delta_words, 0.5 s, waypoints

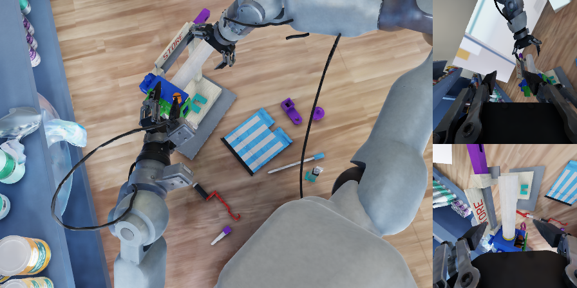R -41 1029 540, -46 89 0, 76 40 -52, 97. L -107 849 357, 9 30 95, 53 79 -30, 58. Camera 1433, 0 96 27, 100 0 0

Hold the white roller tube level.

R right 58 up 25 near 21 tipnear 19 cw 12 tipleft 6 open 1 L right 36 up 13 away 129 tipnear 11 cw 8 tipright 16
